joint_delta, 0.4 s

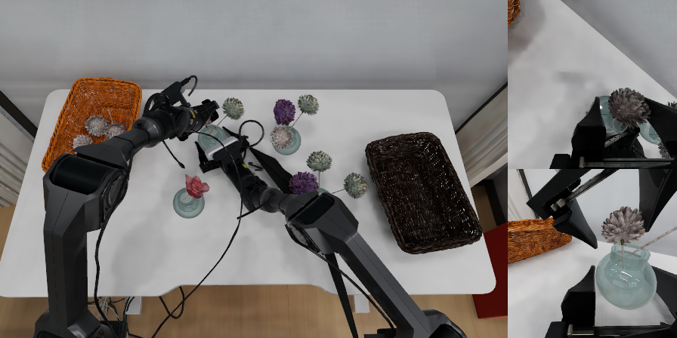R joints 39 164 -107 10 -47 -8, 507 122 34, 81 57 -15, 57 -82 0, 80. L joints -18 130 -89 5 18 -53, 529 146 90, 53 -16 -83, 40 -82 41, 69. Camera 3 5 907, 43 0 -90, 2 -100 1

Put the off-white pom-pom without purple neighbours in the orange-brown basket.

R500500500500500500489 L497502493501494498501
